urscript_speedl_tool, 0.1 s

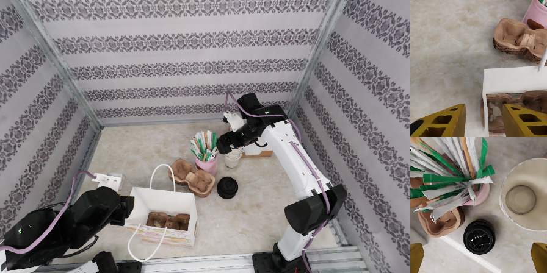R 90 580 435, -35 89 29, 84 16 52, 89. L -254 555 217, 10 72 68, 99 1 -15, 31. Camera 849, -1 77 63, 100 2 0

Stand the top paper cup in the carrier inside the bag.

speedl(in_tool([-0.005, 0.108, 0.033, -0.05, -0.04, -0.27]), a=5) # right
rq_move(10) # right
speedl(in_tool([0.000, 0.000, 0.000, 0.00, 0.00, 0.00]), a=5) # left
rq_move(172) # left
